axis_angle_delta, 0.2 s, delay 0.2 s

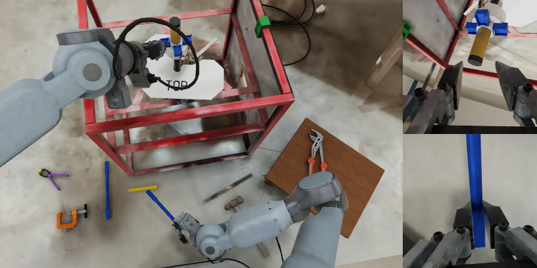R 184 -3 127, 17 30 -94, 63 -76 -13, 13. L 622 -10 706, 63 -39 -67, 25 92 -30, 36. Camera 170 -26 1297, 32 -9 -94, -14 -99 5

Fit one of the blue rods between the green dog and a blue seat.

right position: 2.6 -7.1 8.6; rotation: 0.79 -0.56 0.26 12.6; gripper: 0.0
left position: -11.1 -1.9 -2.8; rotation: -0.42 0.80 0.43 18.5; gripper: 3.5
